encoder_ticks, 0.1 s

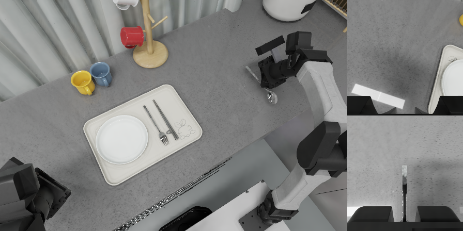R joints -36 109 101 -55 -16 -32, 366 -538 62, 51 -3 -86, -1 -100 3, 5. L joints -16 92 97 -62 -12 -35, 358 209 136, 56 5 -83, 33 -93 16, 30. Camera 153 -3 758, 36 -23 -90, -52 -86 1
1640,3292,3192,1426,1867,1682,5,1862,3094,3150,1338,1913,1649,30

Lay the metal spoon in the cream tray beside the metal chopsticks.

1644,3292,3189,1424,1869,1686,0,1862,3094,3150,1338,1913,1649,30
